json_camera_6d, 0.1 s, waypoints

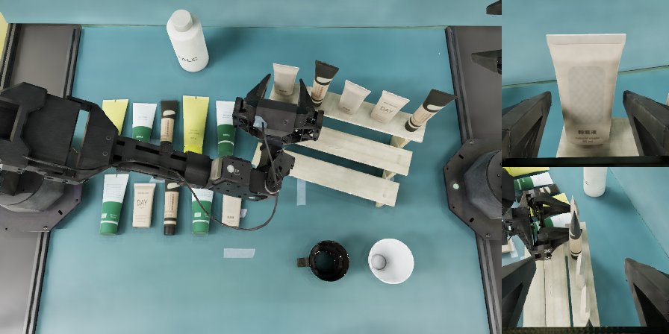R 268 -149 423, -78 -19 60, 41 -88 24, 62. L 61 -154 685, 19 -90 39, 98 17 -8, 52. Camera 778, -3 -27 -96
{"right": {"position": [0.268, -0.149, 0.423], "rotation": [-0.484, -0.428, -0.763, 0.405, -0.883, 0.238], "gripper": 0.062}, "left": {"position": [0.061, -0.154, 0.685], "rotation": [-0.004, -0.394, -0.919, 0.982, 0.174, -0.079], "gripper": 0.052}}

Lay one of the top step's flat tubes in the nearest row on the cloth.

{"right": {"position": [0.268, -0.149, 0.423], "rotation": [-0.484, -0.429, -0.763, 0.404, -0.882, 0.240], "gripper": 0.062}, "left": {"position": [0.060, -0.154, 0.685], "rotation": [-0.006, -0.393, -0.919, 0.983, 0.168, -0.078], "gripper": 0.023}}
